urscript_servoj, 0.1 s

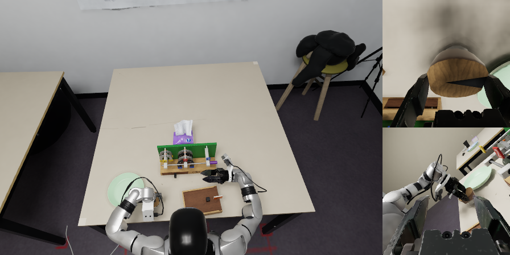R joints -52 -46 19 26 69 50 77, 299 -71 196, 1 100 8, 72 5 -69, 62. L joints -54 70 -41 -7 24 -57 -84, 251 183 55, 17 0 -99, 1 100 1, 71. Camera -88 2 1150, 57 -3 -82, -7 -100 -1
servoj([-0.9095, -0.8066, 0.3329, 0.4481, 1.1965, 0.8725, 1.3521]) # right
rq_move(63) # right
servoj([-0.9372, 1.2304, -0.7214, -0.1147, 0.4130, -0.9928, -1.4631]) # left
rq_move(33) # left

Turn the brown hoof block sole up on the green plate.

rq_move(62) # right
servoj([-0.9728, 1.2499, -0.7970, -0.1161, 0.4774, -0.9731, -1.3671]) # left
rq_move(159) # left
